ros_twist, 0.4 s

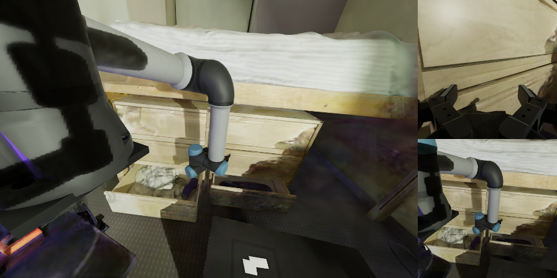R 693 -54 -684, 91 -42 7, -41 -91 -5, 85. Camera -62 -218 -172, 82 31 -48, 39 -92 7

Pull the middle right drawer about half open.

twist: {linear: {x: -0.028, y: -0.009, z: 0.001}, angular: {x: -0.01, y: 0.01, z: 0.01}}
gripper: {position: 0.085}
